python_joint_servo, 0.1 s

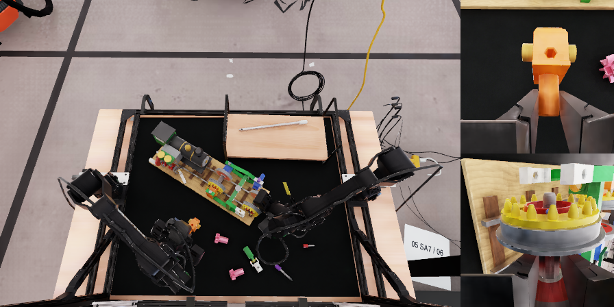R joints 25 100 47 -3 41 -46, -53 -76 76, 42 66 -62, 32 52 79, 16. L joints -45 113 78 -65 -34 -105, -159 160 86, 50 -30 -81, -53 -85 -1, 15. Camera -297 6 1043, 41 1 -91, 1 -100 -1
right.servo_j([0.442, 1.751, 0.812, -0.046, 0.723, -0.797])
right.gripper.move(0.016)
left.servo_j([-0.778, 1.977, 1.368, -1.129, -0.601, -1.833])
left.gripper.move(0.015)

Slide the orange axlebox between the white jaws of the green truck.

right.gripper.move(0.000)
left.servo_j([-0.756, 2.015, 1.412, -1.119, -0.619, -1.808])
left.gripper.move(0.000)
